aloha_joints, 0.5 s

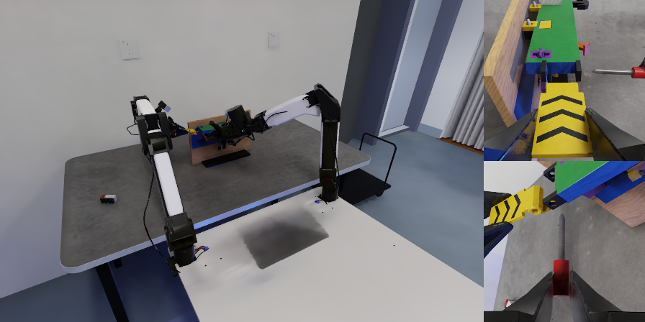R joints 47 94 65 6 11 61, 374 42 193, 74 52 -43, 2 -65 -76, 10. L joints -4 129 130 -76 63 78, 463 118 213, 4 -89 -45, -100 -2 -4, 34. Camera -577 430 666, 75 -43 -49, -50 -87 0
[-0.071, 2.260, 2.276, -1.326, 1.099, 1.368, 0.38, 0.824, 1.639, 1.134, 0.107, 0.184, 1.073, 0.12]

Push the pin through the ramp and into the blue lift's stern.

[-0.071, 2.260, 2.276, -1.326, 1.099, 1.368, 0.00, 0.824, 1.640, 1.145, 0.112, 0.179, 1.068, 0.00]
